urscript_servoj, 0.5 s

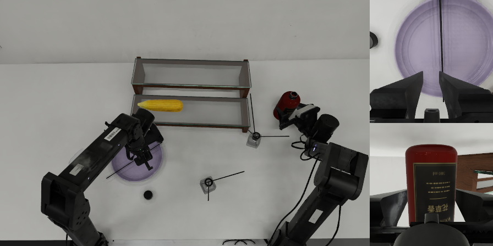R joints -24 119 59 44 -48 -13, 509 -399 66, 89 41 -19, -42 91 0, 69. L joints -24 103 82 -69 -1 35, 301 166 65, 0 2 -100, 86 51 1, 24. Camera -10 -7 906, 47 1 -88, -1 -100 -2
servoj([-0.4253, 2.0735, 1.0384, 0.7635, -0.8375, -0.2303]) # right
rq_move(54) # right
servoj([-0.4250, 1.8049, 1.4376, -1.1982, -0.0189, 0.6070]) # left
rq_move(186) # left

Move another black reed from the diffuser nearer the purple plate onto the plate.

rq_move(173) # right
servoj([-0.4948, 1.4422, 1.0343, -0.7406, 0.2438, 0.6844]) # left
